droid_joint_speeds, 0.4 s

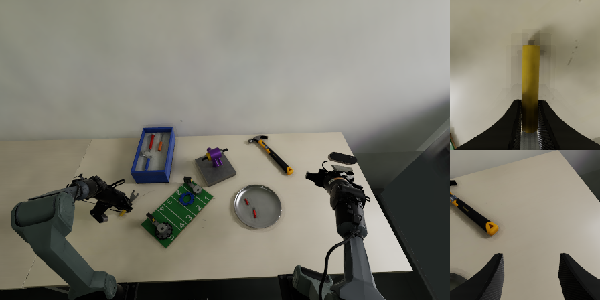R joints -20 60 -45 0 31 1, 288 -420 265, 71 -28 -65, -37 -93 -1, 47. L joints 14 108 -52 -22 31 -110, 332 340 37, 20 -16 -97, 62 78 0, 13. Camera -111 -55 895, 64 -2 -77, -4 -100 0

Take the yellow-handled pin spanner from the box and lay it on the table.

[0.00, 0.00, 0.00, 0.00, 0.00, 0.00, 0.53, -0.02, 0.08, -0.01, -0.04, -0.07, 0.03, 0.91]
